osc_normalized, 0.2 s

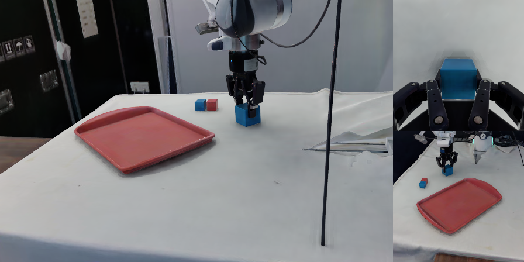R 408 -193 34, 0 0 -100, 71 -71 0, 51. Camera 245 758 382, 29 -88 -38, -96 -27 -10

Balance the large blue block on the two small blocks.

[0.015, -0.015, 0.129, -0.002, 0.002, -0.100, 0.75]
